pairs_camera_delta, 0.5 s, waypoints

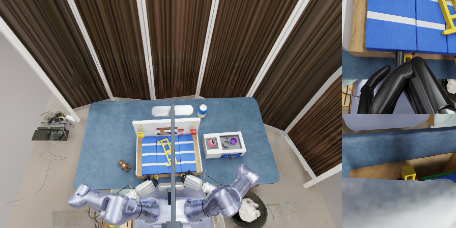R 105 398 1280, -25 1 97, -97 -8 -25, 32, tips -18 93 123, -33 119 145, -31 77 88, -46 80 76, -61 81 63. L -128 409 1242, 19 -2 98, 96 -18 -19, 30, tips 18 93 115, 42 120 139, 32 81 73, 48 82 65, 64 82 55. Camera 1389, 0 -51 -86

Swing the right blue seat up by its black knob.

R: position x=+1 y=-5 z=-7 rotation rx=+0.1 ry=-0.2 rz=+0.1 grip=-32 thumb thumb_x=+2 thumb_y=+3 thumb_z=-6 index index_x=+1 index_y=-7 index_z=-2 middle middle_x=+0 middle_y=+0 middle_z=+0 little little_x=+0 little_y=+0 little_z=+0 | L: position x=+0 y=+0 z=+0 grip=+7 thumb thumb_x=+0 thumb_y=+0 thumb_z=-1 index index_x=+0 index_y=+0 index_z=+0 middle middle_x=+0 middle_y=+0 middle_z=+0
